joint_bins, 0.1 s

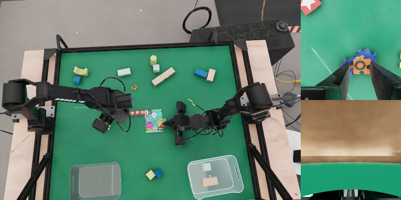R joints 11 116 21 68 15 8, -25 -73 10, 11 90 -43, -99 12 0, 0. L joints 6 105 61 -46 0 38, 30 159 16, 0 0 -100, -84 54 0, 23. Camera -204 -12 971, 29 0 -96, -5 -100 -1

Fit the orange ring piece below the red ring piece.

128 128 128 127 128 128 0 129 128 129 127 129 101 59
